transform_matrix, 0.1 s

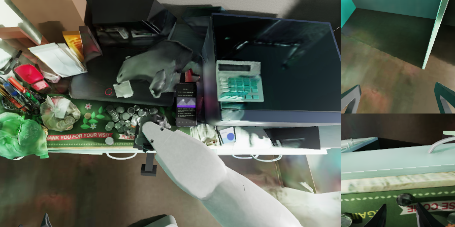R 709 -269 24, 0 1 -100, 44 90 0, 35. L 594 299 -233, 78 8 -62, -1 -99 -14, 89. Base. Camera 657 -256 590, 21 -19 -96, -36 -93 10
right matrix: -0.896 0.443 -0.003 0.709 0.443 0.896 0.005 -0.269 0.005 0.003 -1.000 0.024; gripper: 0.035
left matrix: 0.628 -0.007 0.779 0.594 -0.115 -0.990 0.084 0.299 0.770 -0.142 -0.622 -0.233; gripper: 0.089
base: 0.000 0.000 0.000

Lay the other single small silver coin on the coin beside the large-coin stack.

right matrix: -0.896 0.445 -0.002 0.709 0.444 0.896 0.006 -0.269 0.004 0.005 -1.000 0.023; gripper: 0.036
left matrix: 0.628 -0.005 0.778 0.594 -0.114 -0.990 0.085 0.299 0.770 -0.142 -0.622 -0.233
